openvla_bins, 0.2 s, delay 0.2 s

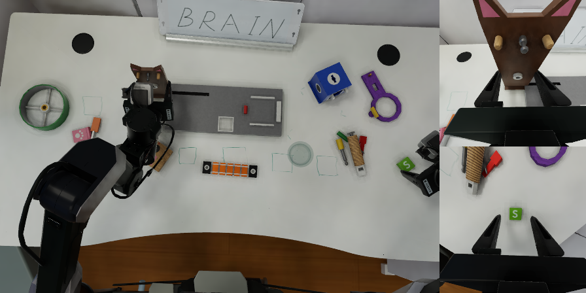R 461 44 904, -24 -19 95, 82 -57 9, 64. L -155 -142 902, 4 -85 53, 100 5 -1, 68. Camera 951, 0 -17 -99

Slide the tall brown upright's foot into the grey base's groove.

128 128 128 128 128 128 168 131 128 128 128 128 128 69
